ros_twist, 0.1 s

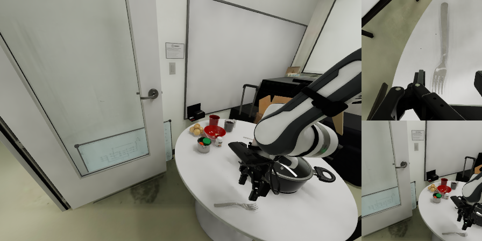R 494 277 77, -7 29 -95, 80 -55 -23, 70. Camera 410 657 537, 72 -51 -47, -57 -82 1

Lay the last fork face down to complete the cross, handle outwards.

twist: {linear: {x: 0.053, y: 0.022, z: 0.013}, angular: {x: -0.01, y: 0.34, z: 0.10}}
gripper: {position: 0.070}
